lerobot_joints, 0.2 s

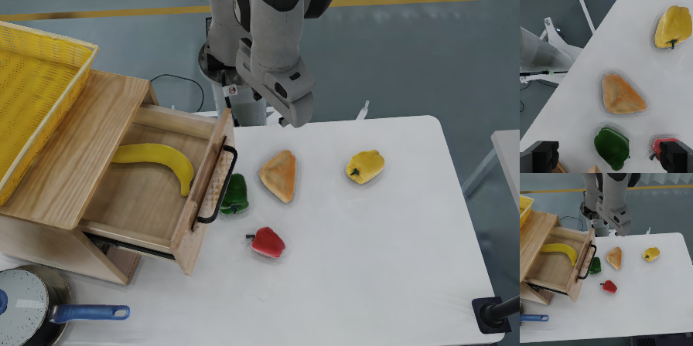R joints -3 -15 13 -149 0 136 -68, 419 68 259, 4 -6 -100, 83 56 0, 75. Camera 981 12 997, -48 2 -88, 9 100 -2
{"j1.pos": -2.8, "j2.pos": -15.2, "j3.pos": 13.3, "j4.pos": -149.4, "j5.pos": -0.4, "j6.pos": 136.4, "j7.pos": -68.4, "grip.pos": 96}

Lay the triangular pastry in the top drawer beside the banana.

{"j1.pos": -1.0, "j2.pos": -12.5, "j3.pos": 15.2, "j4.pos": -155.2, "j5.pos": -3.4, "j6.pos": 147.3, "j7.pos": -71.1, "grip.pos": 99}
